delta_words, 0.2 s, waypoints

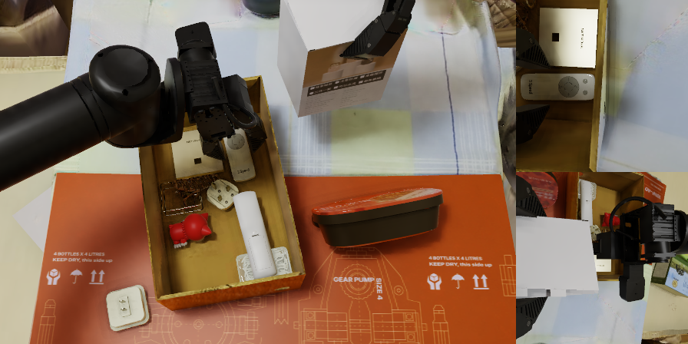R 86 566 414, -49 86 -13, -24 1 97, 80. L -57 796 354, 7 100 2, 97 -7 23, 44. Camera 851, -3 93 36, 100 3 0

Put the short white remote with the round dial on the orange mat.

R right 0 close 40 L right 1 down 13 away 1 tipaway 0 open 1
